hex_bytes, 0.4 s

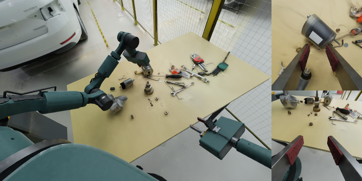R 191 560 189, -52 54 66, 79 0 62, 44. L -44 554 599, 24 94 25, 83 -7 -56, 30. Base. Head 29 56. Camera 650, -13 80 58, 99 16 0

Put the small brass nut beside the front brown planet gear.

8008008008008008007B69CBA728419888E25E6AB0800800800800800
